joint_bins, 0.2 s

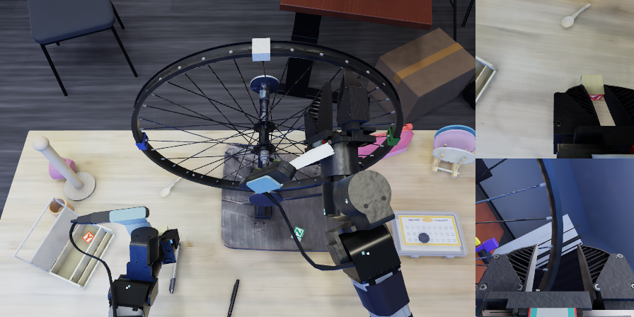R joints 24 87 115 -10 21 -77, 414 -131 627, 95 4 30, -27 -35 90, 56. L joints -5 59 39 -23 -5 -12, 323 234 133, 73 3 -69, 12 -99 8, 28. Camera 7 1 1117, 48 3 -88, 2 -100 -3

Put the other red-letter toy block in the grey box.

128 128 128 128 128 128 148 152 131 132 123 136 136 64
